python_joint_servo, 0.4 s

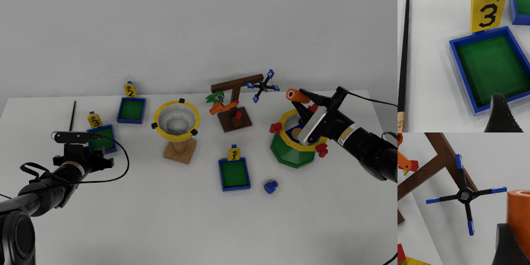R joints -3 99 -45 -45 -49 -28, 450 -198 208, 85 50 -15, 40 -43 81, 27. L joints 14 101 -38 39 -21 -27, 404 331 66, 75 -8 -66, -10 -100 1, 36. Camera 18 67 782, 52 -2 -86, -4 -100 0
right.servo_j([-0.048, 1.729, -0.783, -0.779, -0.860, -0.486])
right.gripper.move(0.027)
left.servo_j([0.239, 1.762, -0.663, 0.681, -0.370, -0.464])
left.gripper.move(0.036)

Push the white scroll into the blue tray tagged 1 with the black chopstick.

right.gripper.move(0.000)
left.servo_j([0.436, 1.972, -0.903, 0.783, -0.442, -0.532])
